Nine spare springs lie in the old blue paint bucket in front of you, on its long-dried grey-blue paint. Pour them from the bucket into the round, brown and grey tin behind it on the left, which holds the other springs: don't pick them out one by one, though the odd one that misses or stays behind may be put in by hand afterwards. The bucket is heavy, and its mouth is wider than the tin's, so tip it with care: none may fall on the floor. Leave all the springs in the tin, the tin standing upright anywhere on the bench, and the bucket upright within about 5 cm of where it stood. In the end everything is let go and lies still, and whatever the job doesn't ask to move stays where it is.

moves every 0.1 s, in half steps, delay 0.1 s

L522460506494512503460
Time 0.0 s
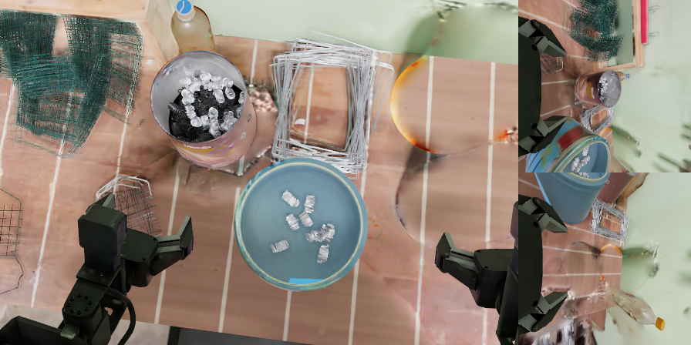C579 R565703269504581559600497498107e558659160 L453708281524560576596498472107e414644164

L542422511489526507460
L558398519493532508460e443532567
L561408514491534508460e457554591
L568436509491534508469
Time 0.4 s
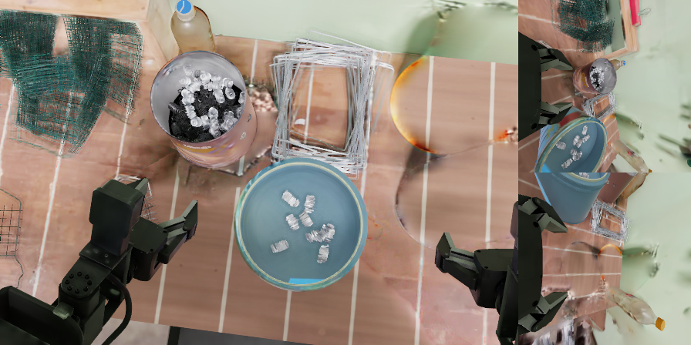C579 R565703269504581559600497498107e558659160 L463694281534570562588499453056e409649174

L575456511494532506481
L552478507496520502493
L550482501496518502500
L563492487490524506500
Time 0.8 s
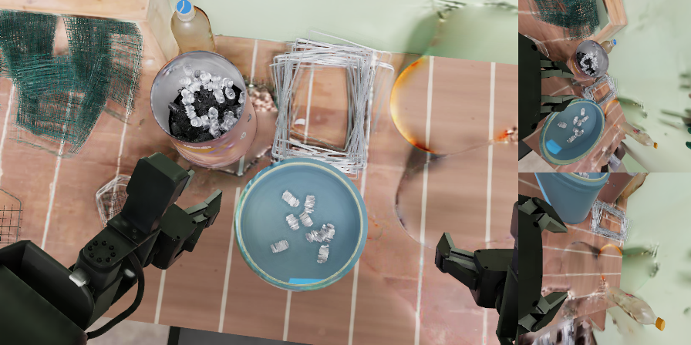C579 R565703269504581559600497498107e558659160 L473690280541575551579499439037e408660193

L564486493494522503500e498526600
L558490492495520504500
L556496486491522508500e469498646
L563494483490526510500e485496651
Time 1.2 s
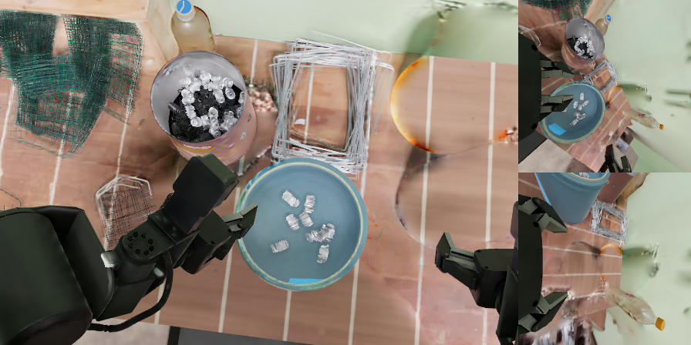C579 R565703269504581559600497498107e558659160 L485689277546578542570497429037e409664211

L573494473488528509500e507498645
L574496467488530509500e518494637
L570498466488528509500e521486620
L557506461491524508500
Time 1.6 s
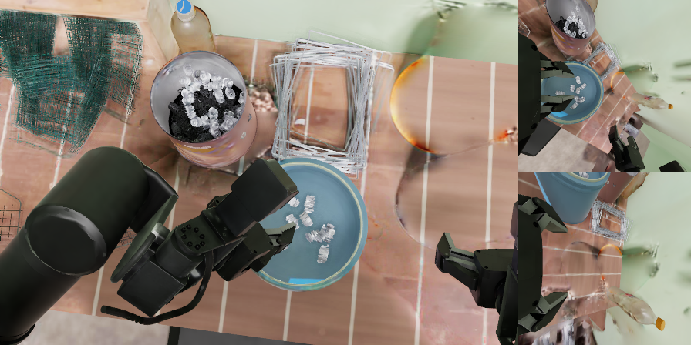C579 R565703269504581559600497498107e558659160 L497688271548583529558494419037e409664230

L550512453493520508500
L548512449494518503500
L532508465495512501500e501484542
L521508471496510502500e490478545
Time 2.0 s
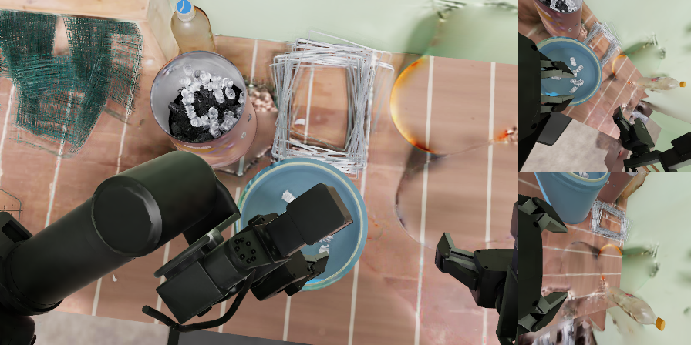C579 R565703269504581559600497498107e558659160 L508690261548586517547491412037e414663242

L515508474500508504500
L520508470498508503500
L517506475497506501500e501488526
L513504482497506501500e493480533
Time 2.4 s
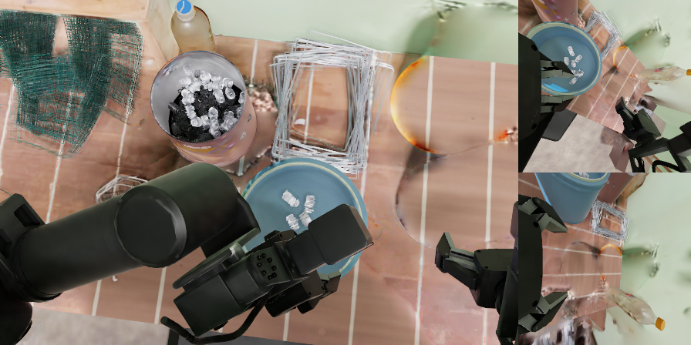C579 R565703269504581559600497498107e558659160 L512691256547587513543490410037e415660247

L504504489
L507504488
L509504489497502501500e498488520
L509504489e498484524
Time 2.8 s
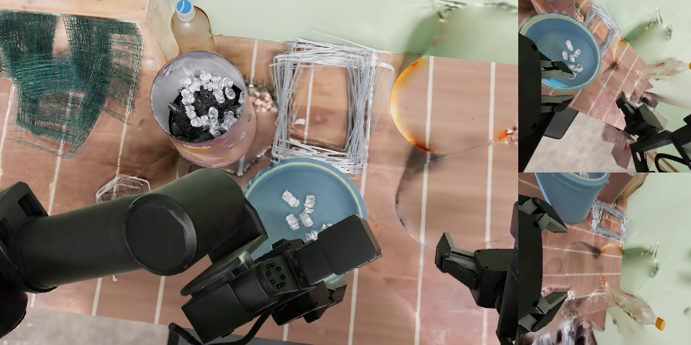C579 R565703269504581559600497498107e558659160 L513692254547587511541490409037e414658251

L504504493501504503500
L503504490
L504502493
L501500498
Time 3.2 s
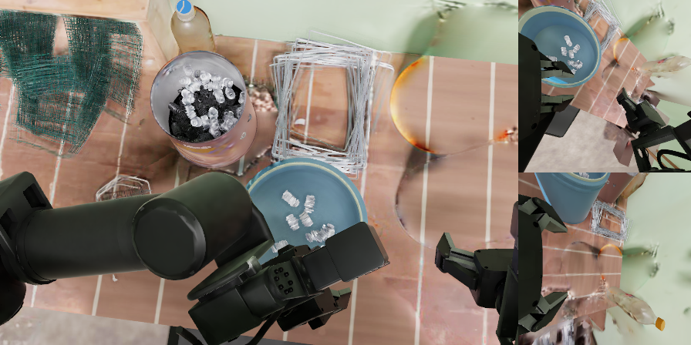C579 R565703269504581559600497498107e558659160 L514692253546588511539490409037e415657253

Le496494507
hold
hold
hold
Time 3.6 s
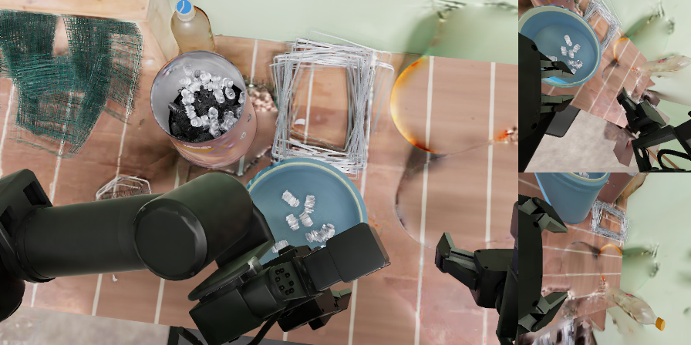C579 R565703269504581559600497498107e558659160 L514692252546588511539490409037e414657253

hold
L499528497504502500500
L499552497508504502500
L494556490504506505500
L495532493
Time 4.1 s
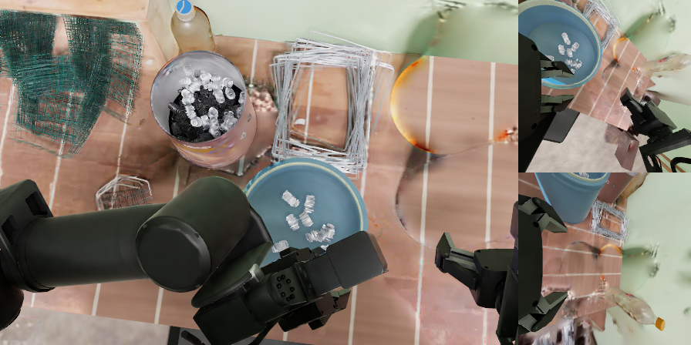C579 R565703269504581559600497498107e558659160 L514698253546588513538494408037e414658251

L496526495502502504500
L497530498e494494503
L499530495503502502500e493494505
L496524500
